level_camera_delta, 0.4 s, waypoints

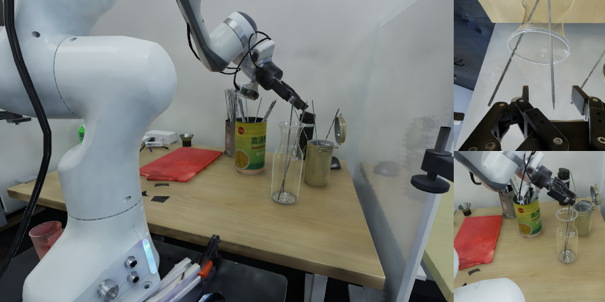R 218 90 695, 62 60 -50, 50 19 85, 61. Camera 386, 0 31 95, 100 0 0

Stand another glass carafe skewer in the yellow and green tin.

R502503503500502500499
